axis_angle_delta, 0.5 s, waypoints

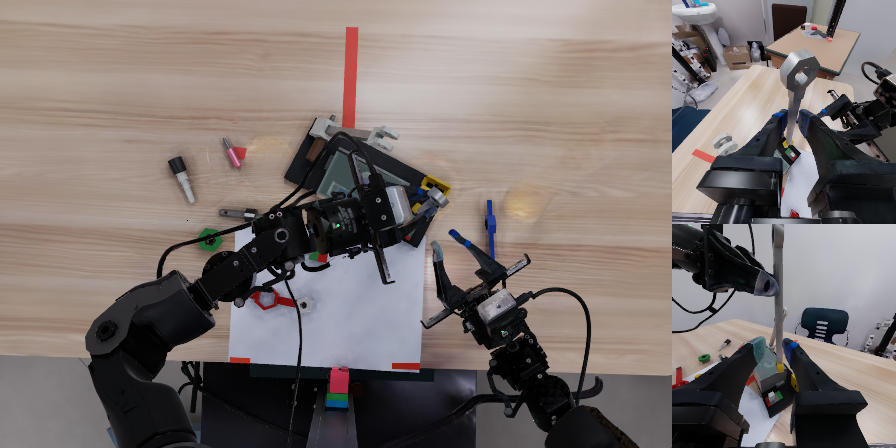R 279 -122 192, 81 57 17, 57 -82 0, 20. L 320 -93 250, 29 -89 -34, -95 -31 0, 13. Camera 222 20 1209, 7 0 -100, 4 -100 0

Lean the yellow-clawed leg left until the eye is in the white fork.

right position: -0.1 -0.2 -0.1; rotation: 0.19 0.70 -0.69 0.8; gripper: 2.0
left position: -0.3 -0.2 0.2; rotation: 0.20 -0.32 0.93 1.6; gripper: 0.0
